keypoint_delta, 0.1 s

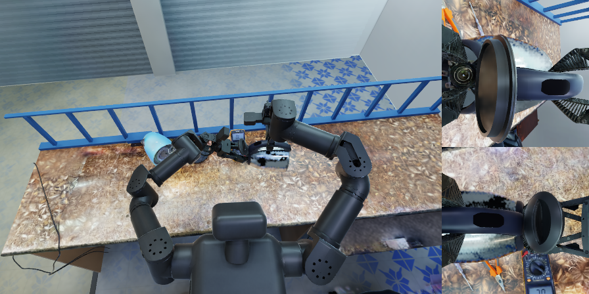R 193 922 618, -2 100 0, 5 0 100, 30. L 114 1025 634, 89 45 -3, -4 1 -100, 33. Camera 1226, -2 83 56, 100 3 0

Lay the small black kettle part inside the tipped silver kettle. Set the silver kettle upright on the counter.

R500500500502500531499500470 L507505499501499533499500467
